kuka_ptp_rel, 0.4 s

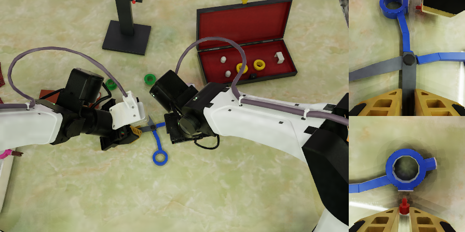R joints 46 109 66 -34 9 34, 287 -52 17, 27 5 -96, 18 -98 0, 9. L joints -27 102 43 0 34 42, 287 66 15, 15 -69 -71, -98 -22 1, 12. Camera 2 3 707, 42 -4 -91, -2 -100 4

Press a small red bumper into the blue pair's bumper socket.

R: PTP_REL {A1 -0.07, A2 0.08, A3 0.11, A4 -0.07, A5 -0.16, A6 0.02}
R: GRIP(0.0)
L: GRIP(0.0)
